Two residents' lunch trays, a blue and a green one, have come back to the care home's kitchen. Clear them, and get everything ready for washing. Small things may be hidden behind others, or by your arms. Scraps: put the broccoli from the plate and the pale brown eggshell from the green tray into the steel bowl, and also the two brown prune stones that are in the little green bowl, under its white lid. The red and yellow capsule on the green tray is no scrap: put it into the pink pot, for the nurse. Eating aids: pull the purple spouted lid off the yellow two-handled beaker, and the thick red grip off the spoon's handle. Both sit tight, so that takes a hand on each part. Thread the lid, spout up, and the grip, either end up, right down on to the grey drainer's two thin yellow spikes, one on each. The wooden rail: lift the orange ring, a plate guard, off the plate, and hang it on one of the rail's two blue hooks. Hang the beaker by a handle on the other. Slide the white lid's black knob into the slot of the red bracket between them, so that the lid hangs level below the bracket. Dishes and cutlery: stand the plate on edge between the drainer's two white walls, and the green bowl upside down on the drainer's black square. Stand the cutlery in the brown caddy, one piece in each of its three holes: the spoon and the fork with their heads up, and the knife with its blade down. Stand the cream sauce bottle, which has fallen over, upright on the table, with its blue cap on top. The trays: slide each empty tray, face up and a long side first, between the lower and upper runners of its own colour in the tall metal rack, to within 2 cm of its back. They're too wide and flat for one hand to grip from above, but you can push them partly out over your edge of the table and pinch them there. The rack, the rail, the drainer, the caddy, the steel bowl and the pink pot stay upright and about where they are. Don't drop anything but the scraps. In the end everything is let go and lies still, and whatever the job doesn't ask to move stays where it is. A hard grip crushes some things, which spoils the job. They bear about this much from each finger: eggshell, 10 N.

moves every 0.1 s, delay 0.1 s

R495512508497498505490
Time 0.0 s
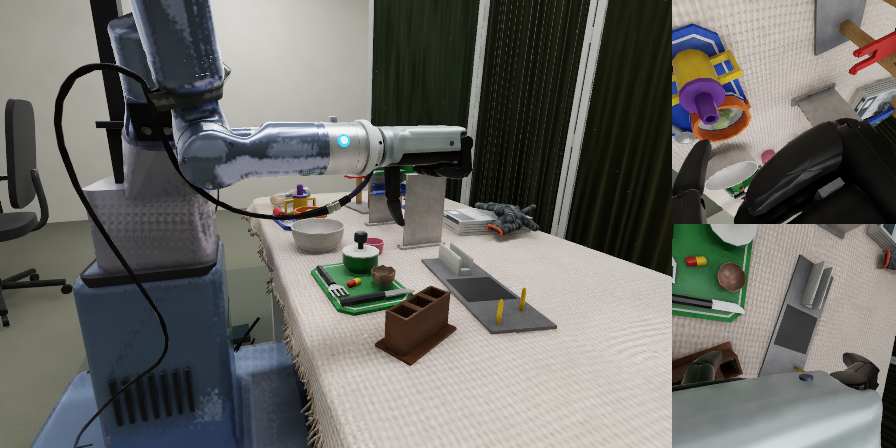C516 R533524375532586540577452542104e467455322 L481528531554574459584455529104e396465547

R491524515494496510489
R491523514494496510500
R492523513494497510491
R490527515493496511490
R491522513495496510500
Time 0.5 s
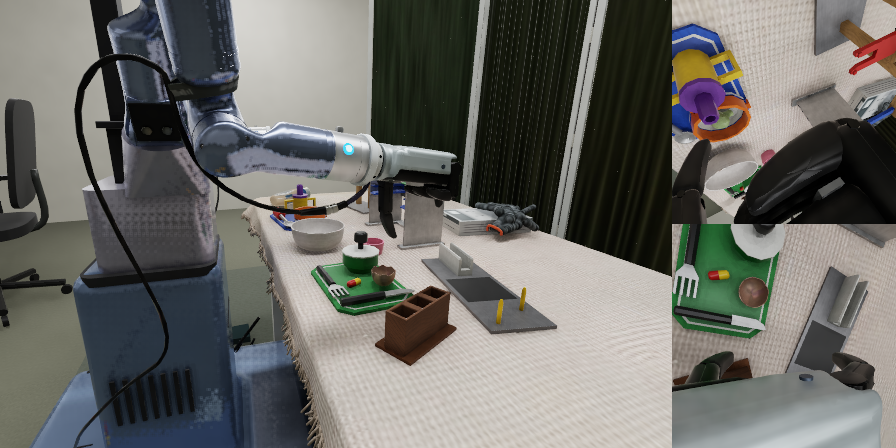C516 R529536383514594532580470552085e472454325 L481528531554574459584455529104e396465547

R491522513495497510491
R491524514494497510490
R490522514495496510500
R494513507497498506500
R496510505497499504490
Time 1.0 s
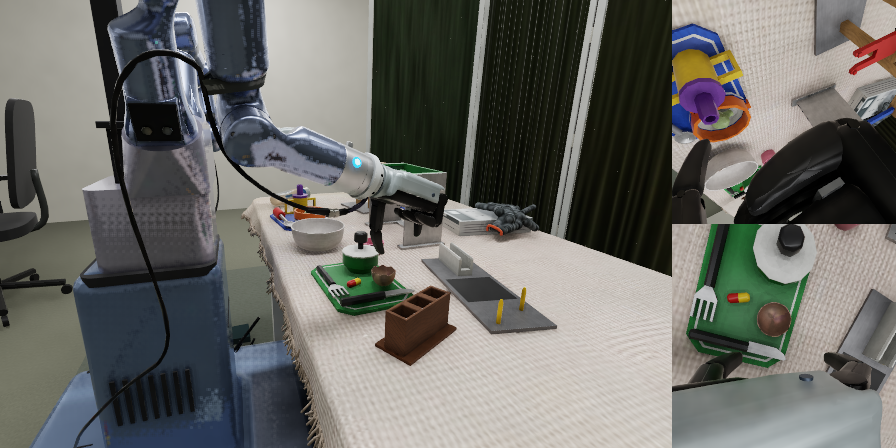C516 R525546389498597524581488558071e478453330 L481528531554574459584455529104e396465547

R495512507497498505490
R494512508497498505500
R496510505497499504500
R496508504499499504500
R497507504499499503500
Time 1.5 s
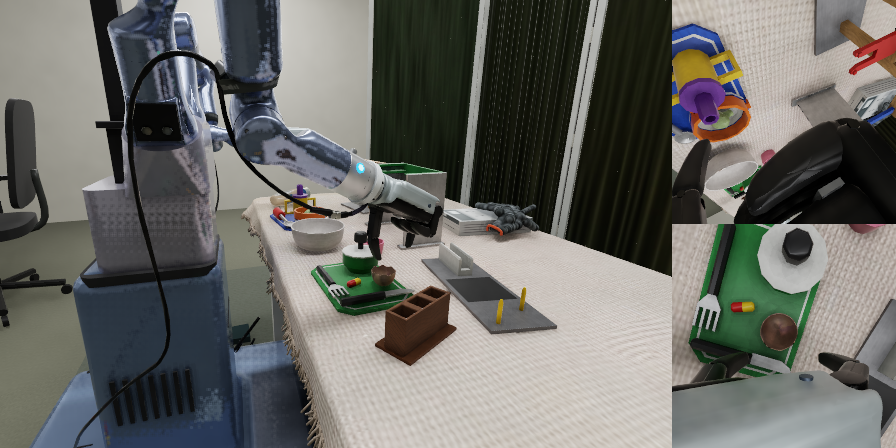C516 R523551391491598520580495560063e481453332 L481528531554574459584455529104e396465547

R497507504498499502500
R497506504498499503500
R496506504498499503500
R498504502
R498502501
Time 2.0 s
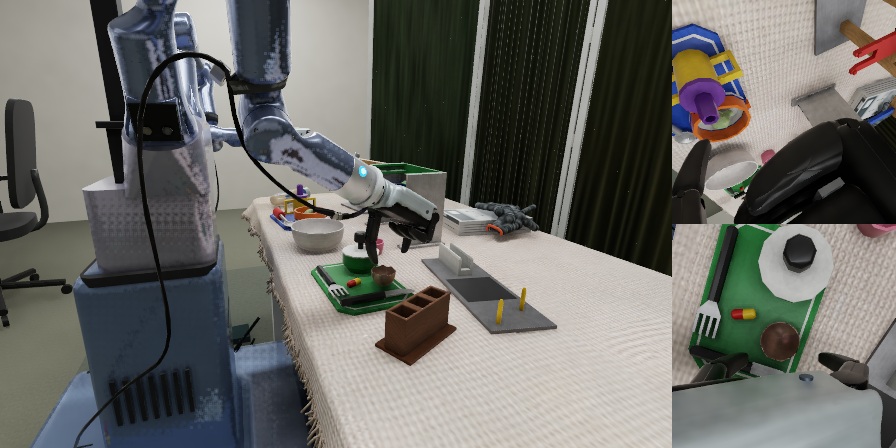C516 R522553393487598517579500561063e483454334 L481528531554574459584455529104e396465547

hold
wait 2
R498507501
R498514502
R499510501
R499508500
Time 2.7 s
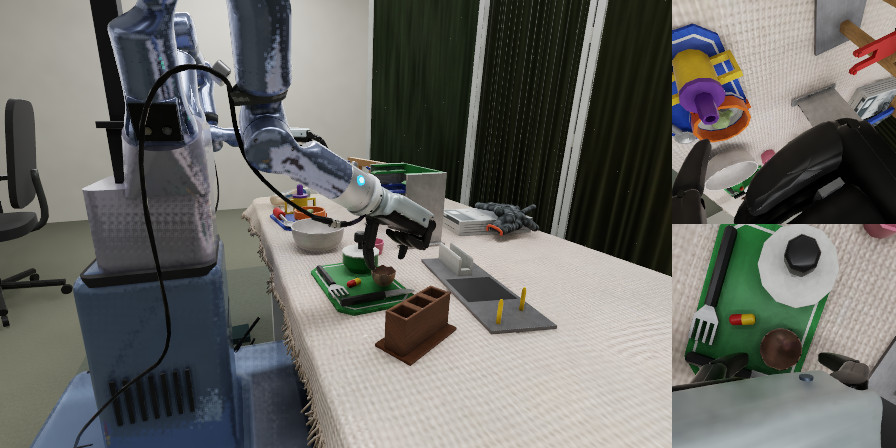C516 R521557394486598517579500562063e483457335 L481528531554574459584455529104e396465547

R499509501
R498509501
R500505500500499500500
R500505500
R499506500
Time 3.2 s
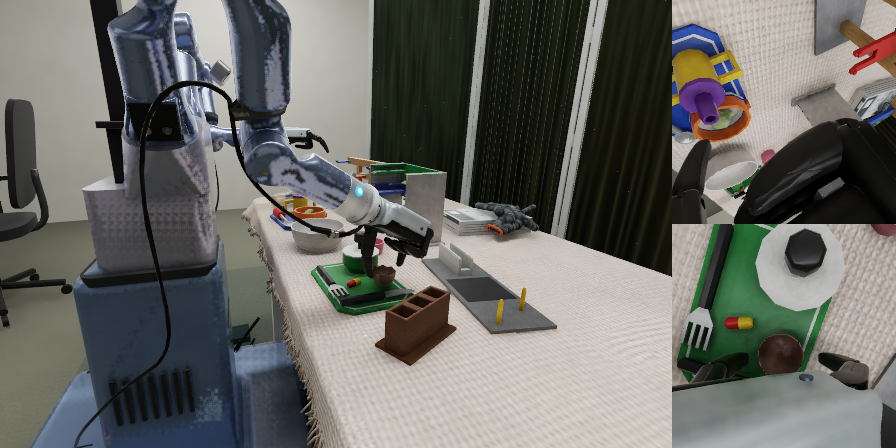C516 R521560394487598517578500562063e483461335 L481528531554574459584455529104e396465547

R498507501
R499507500
R499506500
R500503500501500500495
R500501500501500500495
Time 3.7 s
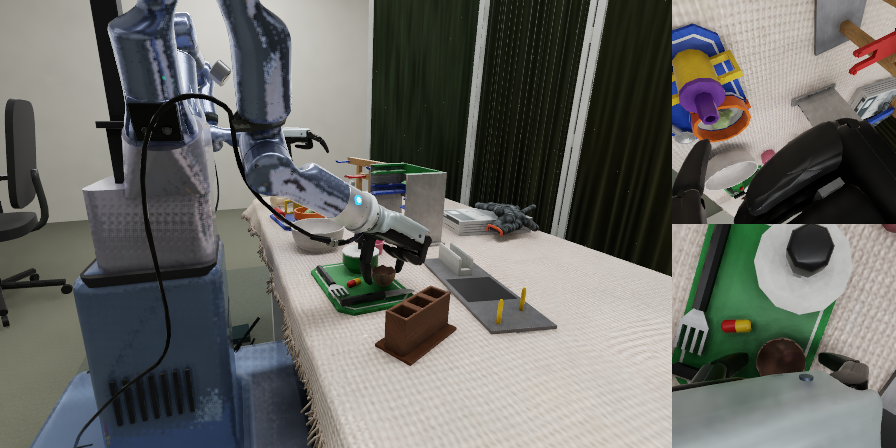C516 R521563395486598517578500562060e483463336 L481528531554574459584455529104e396465547

R500500499500500500495
R499500500500500500495
R500500500500500500495
R500500499500501500495
R500500499500501500495
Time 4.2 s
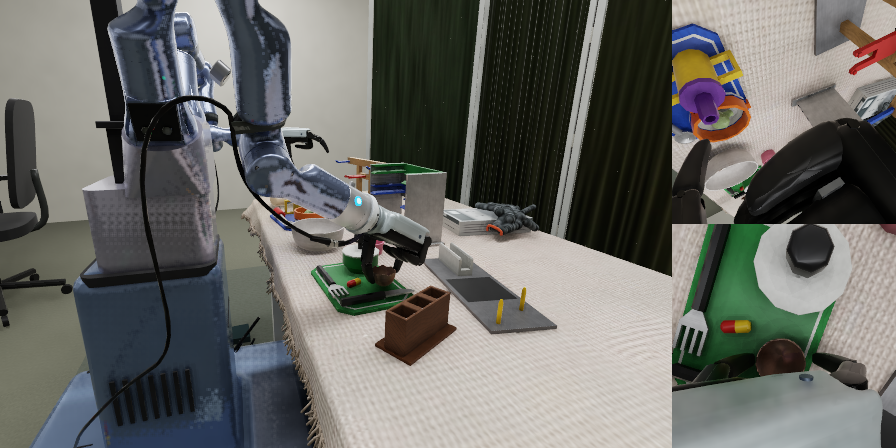C516 R521563395486598517578500562048e482463336 L481528531554574459584455529104e396465547

R500500500500500500495
R500500501500500500495
R500500501500500500495
hold
hold
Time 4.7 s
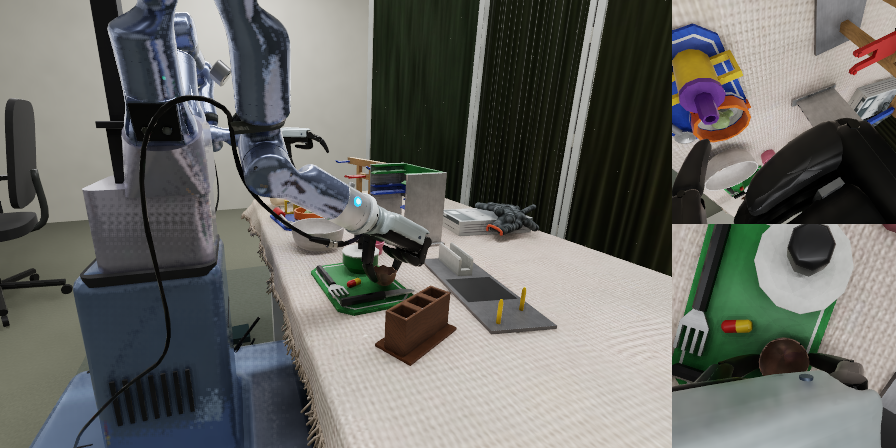C516 R521563395486598517579500562039e483460336 L481528531554574459584455529104e396465547

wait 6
R500480501
R500461503
R503456517500496500500
R500461530500492500500
R497471534500490500500
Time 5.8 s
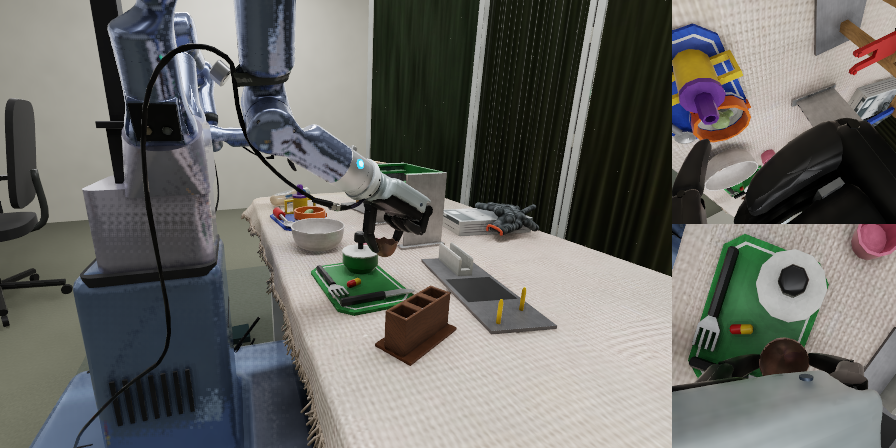C516 R521547402486598516575500567039e485450337 L481528531554574459584455529104e396465547

R495481530500491501500
R494484529500492501500
R496490518500495500500
R493494519500495500500
R489496525499493500500
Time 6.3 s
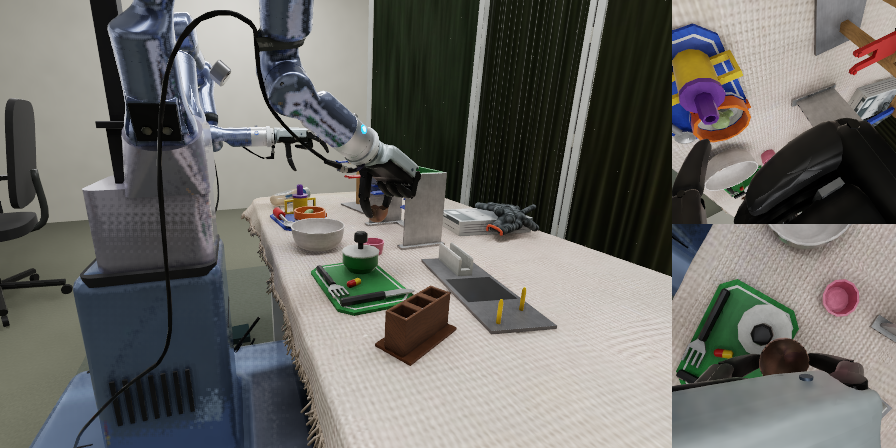C516 R518540415484598514565500576039e490443344 L481528531554574459584455529104e396465547

R485495533500490501500
R491497519500494501500
R490500518500494500500
R485502525500492500500
R482502531500491500500
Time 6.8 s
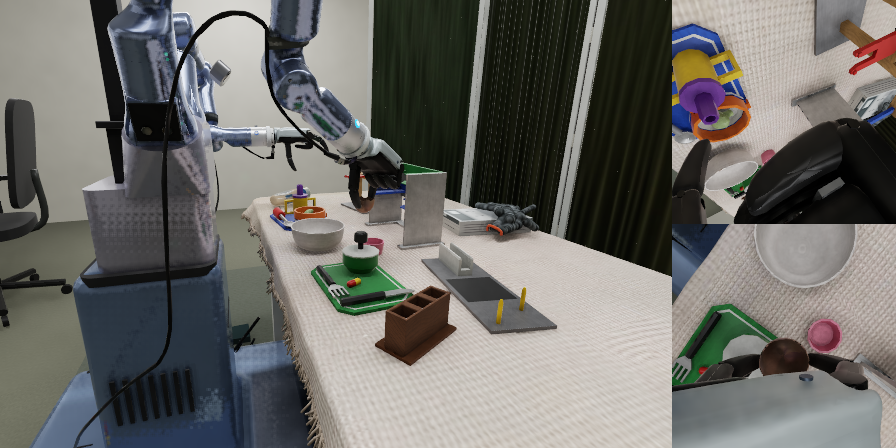C516 R512538429482598512553500584039e494443351 L481528531554574459584455529104e396465547

R490501518500495500500
R488504516500495500500
R482509521500493500500
R478510524500492501500
R488506514499495500500
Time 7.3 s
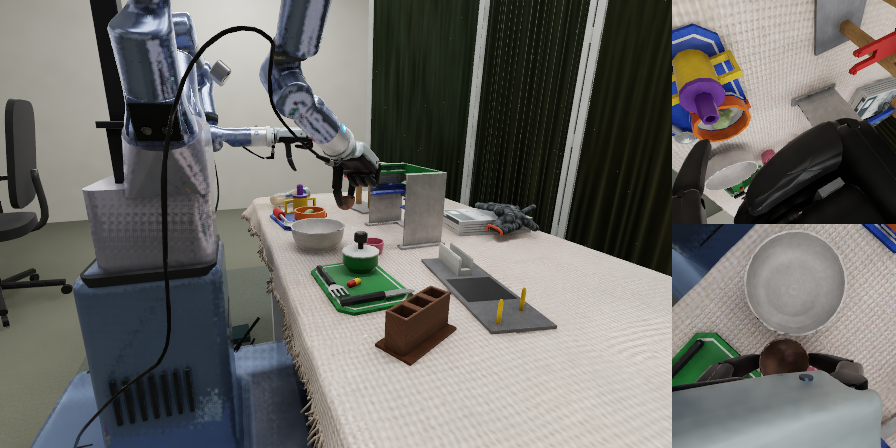C516 R503541441480597510542500591039e497447359 L481528531554574459584455529104e396465547

R491506509499496500500
R490509509500497500500
R488509508500497500500
R491506507500497500500
R494504505
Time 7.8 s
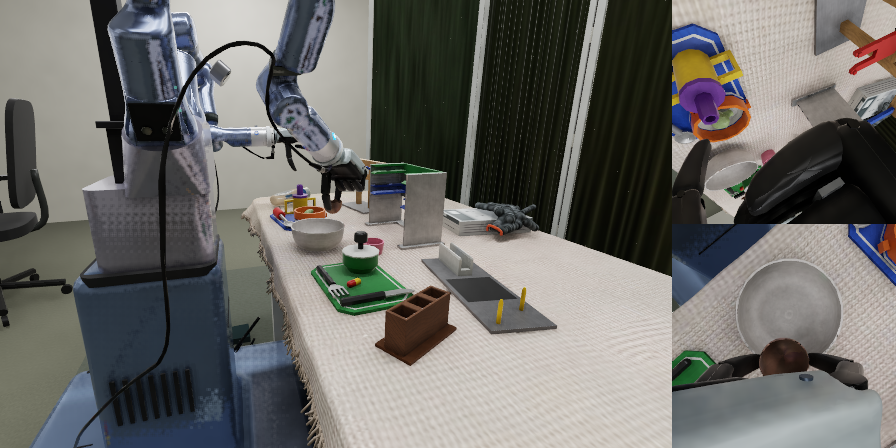C516 R497544446479597508537500593039e499451365 L481528531554574459584455529104e396465547

R495504504500498500500
R495504503
R496504503499498500500
R495504503
R496504503500499500500
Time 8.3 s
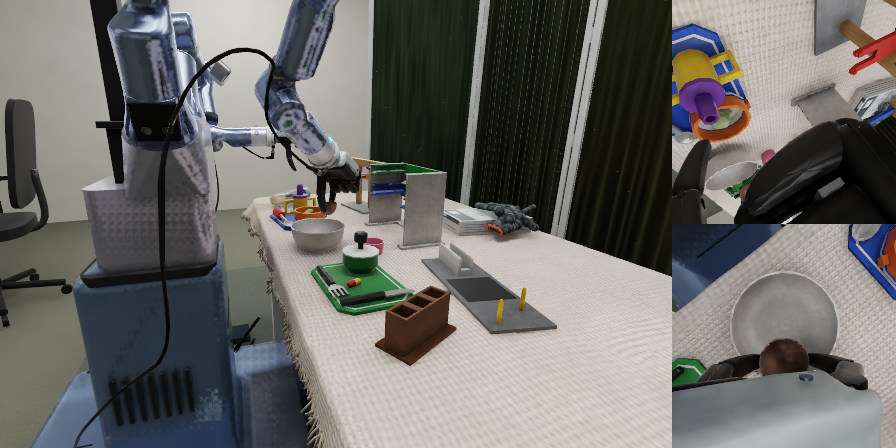C516 R495546449479598507534500594039e499453367 L481528531554574459584455529104e396465547

R497503501
hold
hold
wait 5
R501510500
R501518500
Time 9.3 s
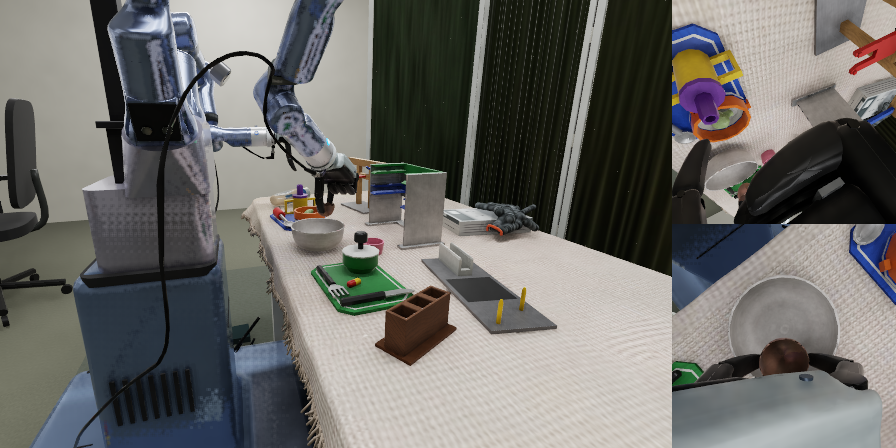C516 R494548449479597508533500594039e499456368 L481528531554574459584455529104e396465547

R499519499
R499511500
R499509500499499499500
R500509500
R500509500
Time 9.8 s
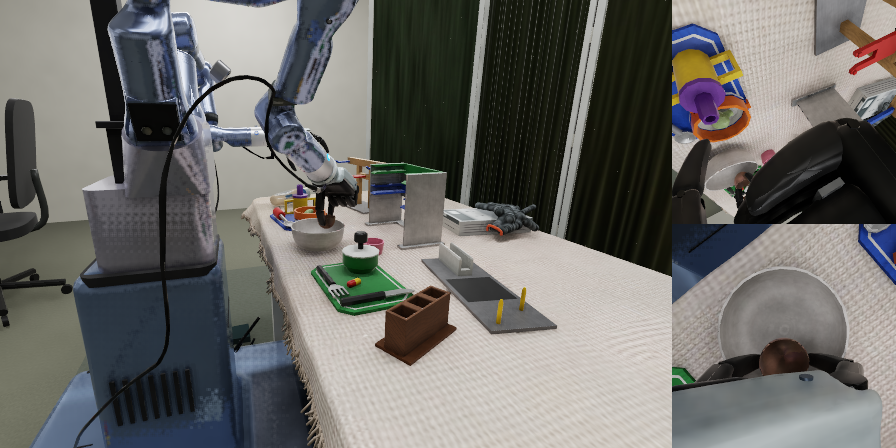C516 R494555449480598507533500594039e498461368 L481528531554574459584455529104e396465547

R500508500
R499508499
R499507499
R499507500
R499506500
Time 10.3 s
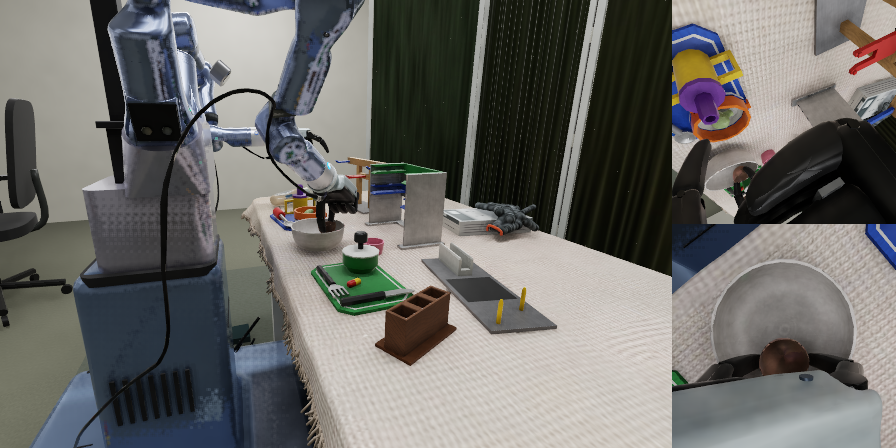C516 R494558449480598507533500594039e497465368 L481528531554574459584455529104e396465547

R499503499500500500519
R499501499500500500519
R499500500500500500509
hold
hold
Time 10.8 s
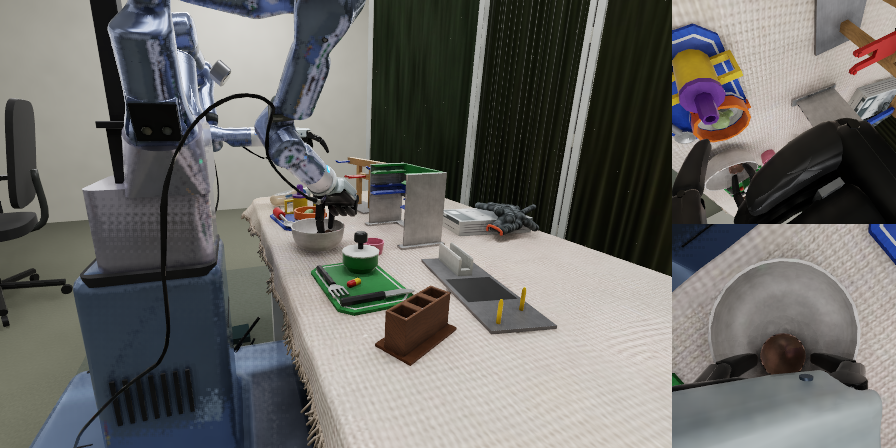C516 R494559449480598507533500594048e497464368 L481528531554574459584455529104e396465547

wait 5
R501482498
R501464496500498499500
R506467485500495496496
R507480473499492494500
R505489469498492494500
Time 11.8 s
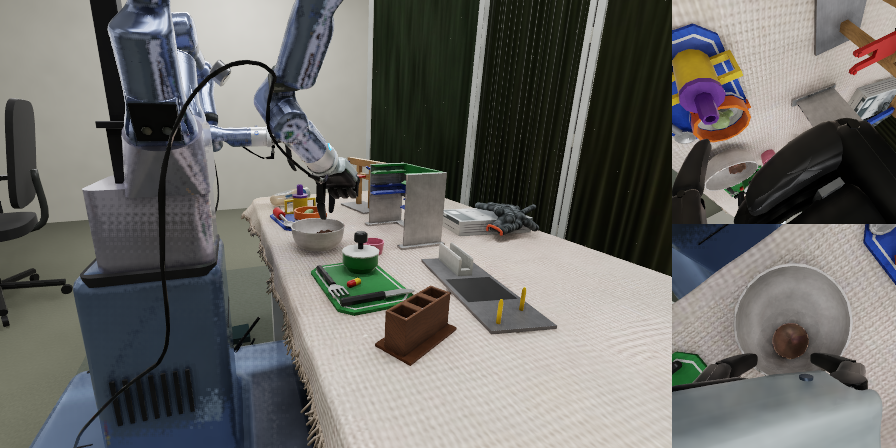C516 R496547442484599505527499596048e497454362 L481528531554574459584455529104e396465547

R505492470499491494500
R506494467499490493500
R508496465498490492500
R507498466498489493494
R508500465498489492494
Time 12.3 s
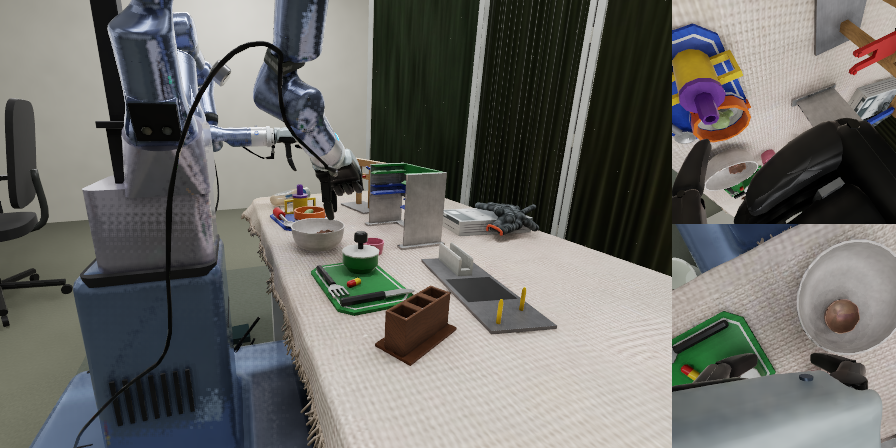C516 R499544426494600502511499599046e493446349 L481528531554574459584455529104e396465547

R508500466497489491500
R507500467498490492500
R508501465499490492500
R507503466498490492500
R507504467498490493494
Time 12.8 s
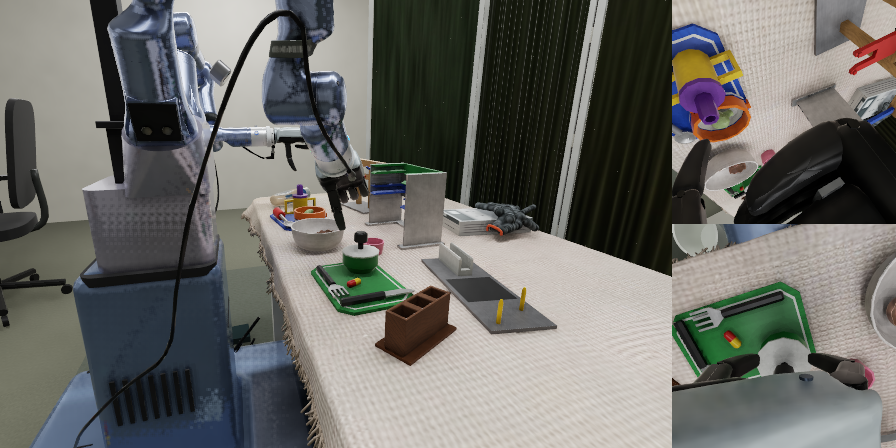C516 R502545409508600499493502600043e490442344 L481528531554574459584455529104e396465547

R507506466499490493494
R507508466499490493500
R504511469499491494500
R505513470499491494500
R504514472499492494500
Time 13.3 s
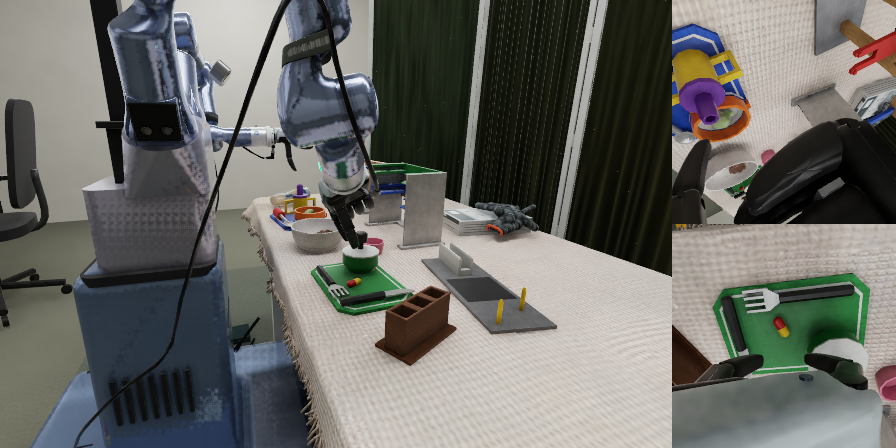C516 R506550392520598499477506597037e488446341 L481528531554574459584455529104e396465547

R502508483499495496500
R501508486499496498495
R503509487500495498495
R502510485499496498500
R501507489499497498500
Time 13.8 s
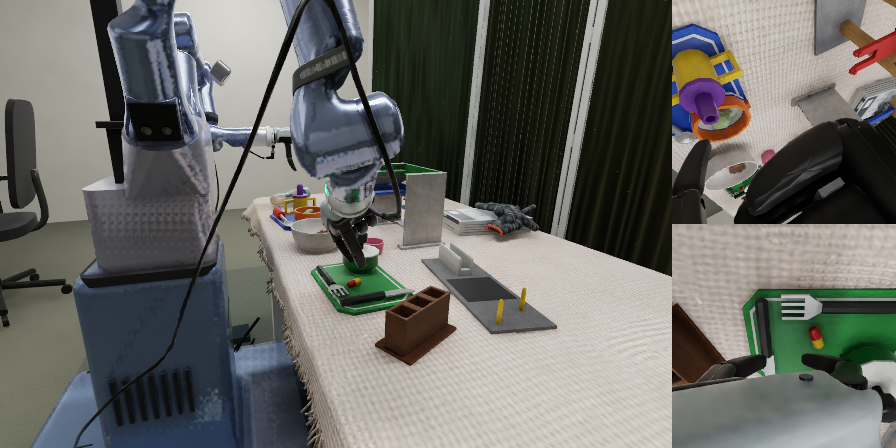C516 R507554384526597500469508595031e488453340 L481528531554574459584455529104e396465547

R500506491499498498500
R500505493500498498500
R501504493
R501504493499498499500
R500504493499498499500
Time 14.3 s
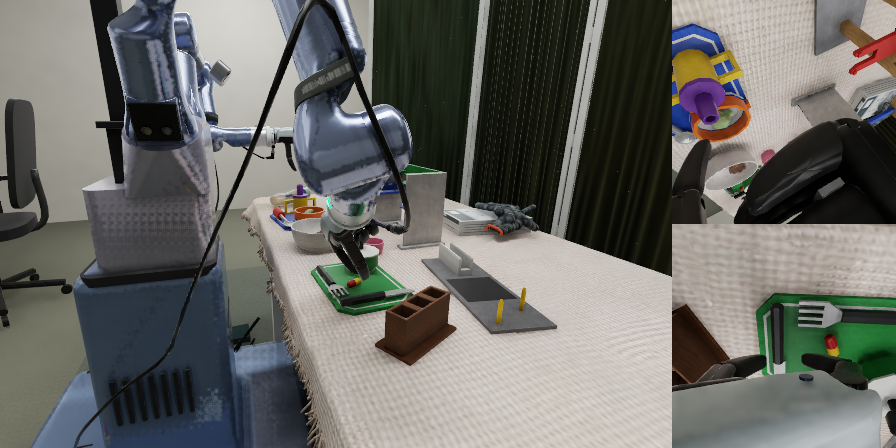C516 R508557381529596500466510594031e487456339 L481528531554574459584455529104e396465547

R500504493500498499500
R500503496
R499501498
hold
hold
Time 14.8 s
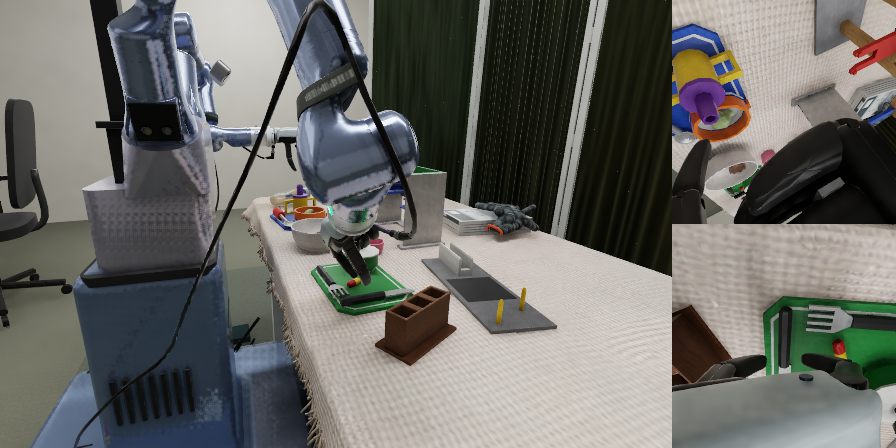C516 R508558379530595501465510593031e486460339 L481528531554574459584455529104e396465547

hold
R501507499
R503513500
R504514501
R504511501500501501500
R504509501
R503505501
